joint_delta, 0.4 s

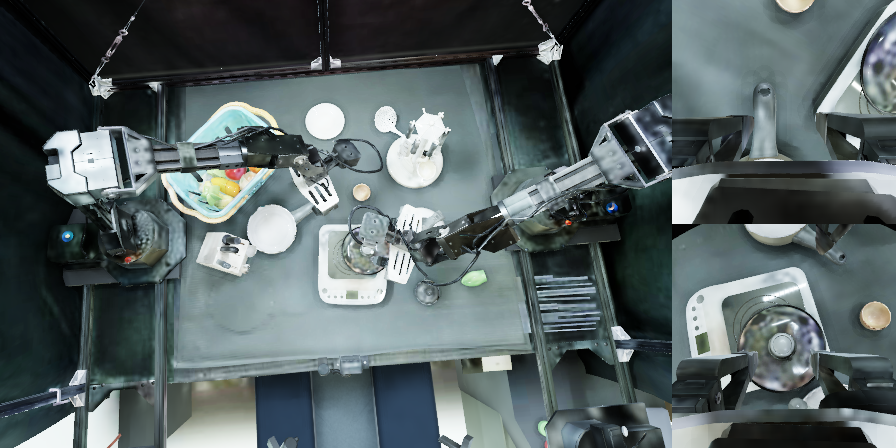R joints 19 -2 32 -31 39 62, -70 -77 100, 18 47 -86, 94 -35 0, 48. L joints 12 15 10 -13 57 -11, 47 47 76, -15 -15 -98, -87 -45 20, 51. Camera -213 21 964, 23 -1 -97, -8 -100 -1

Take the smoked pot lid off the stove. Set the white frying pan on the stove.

R500500500500500500499 L475539437561626457499
